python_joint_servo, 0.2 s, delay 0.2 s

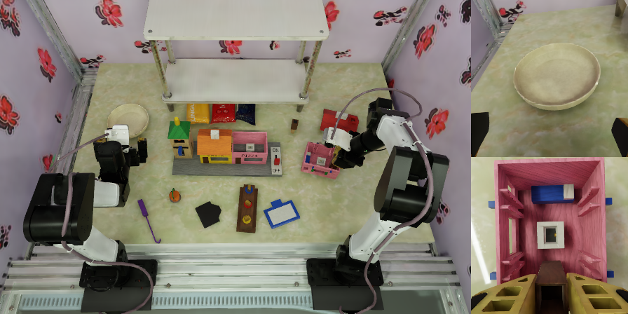R joints -14 99 67 -55 -24 -87, 319 -317 83, 14 38 -92, 96 -27 4, 20. L joints -1 90 20 48 -10 5, 378 336 90, 91 19 -38, 13 -98 -16, 93. Camera -166 -4 952, 49 -1 -87, -1 -100 0
right.servo_j([-0.241, 1.723, 1.172, -0.963, -0.412, -1.525])
right.gripper.move(0.020)
left.servo_j([-0.016, 1.566, 0.341, 0.832, -0.172, 0.094])
left.gripper.move(0.093)

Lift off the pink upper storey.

right.servo_j([-0.250, 1.764, 1.171, -0.957, -0.423, -1.533])
right.gripper.move(0.000)
